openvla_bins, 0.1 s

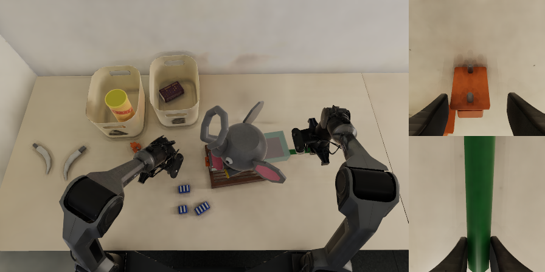R 376 47 918, 8 43 90, -10 -89 44, 18. L -194 95 910, -37 25 89, -36 85 -39, 51. Camera 915, -1 -42 -91

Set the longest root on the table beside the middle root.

128 128 128 128 128 128 6 128 128 126 128 128 128 139
